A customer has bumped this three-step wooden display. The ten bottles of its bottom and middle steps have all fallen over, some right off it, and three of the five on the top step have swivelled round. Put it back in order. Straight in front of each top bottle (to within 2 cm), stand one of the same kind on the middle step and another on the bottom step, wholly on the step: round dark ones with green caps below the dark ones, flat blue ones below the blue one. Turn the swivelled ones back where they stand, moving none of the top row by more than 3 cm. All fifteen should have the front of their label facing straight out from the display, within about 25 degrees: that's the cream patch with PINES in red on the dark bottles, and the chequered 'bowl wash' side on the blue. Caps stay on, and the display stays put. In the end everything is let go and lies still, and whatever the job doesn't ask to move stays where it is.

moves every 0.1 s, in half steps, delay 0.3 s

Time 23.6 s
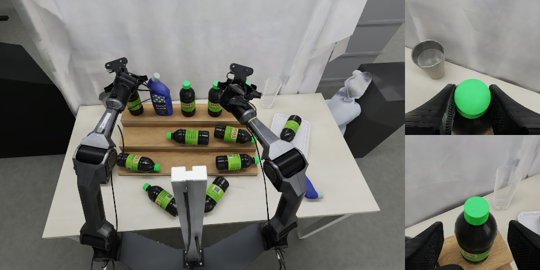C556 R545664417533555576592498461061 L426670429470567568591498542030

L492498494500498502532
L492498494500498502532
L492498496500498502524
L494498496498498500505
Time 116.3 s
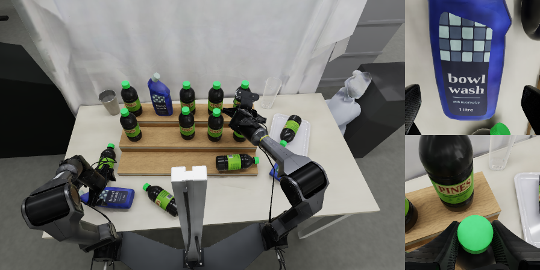C556 R548683399525568569594500466030 L409727333516599496511502599096

R485452509512464501490
R482446507514456503490
R478440507516450505490
R476438505518448505490
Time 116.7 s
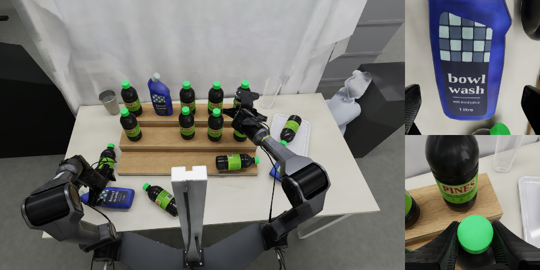C556 R548683400520568571597498474030 L409727333516599496511502599096

R476436507520448507490
R479436509522452507490
R481434511522454507490
R481436509522456505490
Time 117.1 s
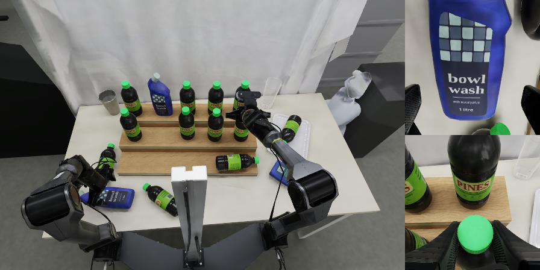C556 R547683400500569573600497503030 L409727333516599496511502599096

R483438509520458505490
R484440507520456505490
R482442505518454505490
R482444507516454507490
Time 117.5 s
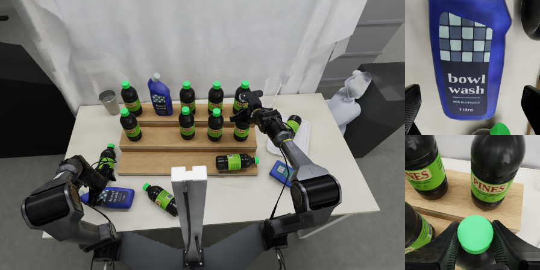C556 R546683399481569570596498528030 L409727333516599496511502599096

R479446509514452507490
R483446509514458507490
R483446509514462507490
R485446511514470509490
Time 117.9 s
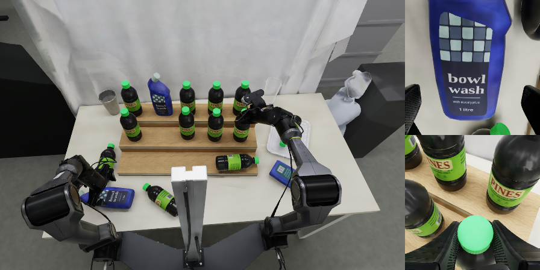C556 R546683398465569563587498550030 L409727333516599496511502599096

R489446511514478509490
R487454509512486509490
R488460507510494509490
R486470507508496506490
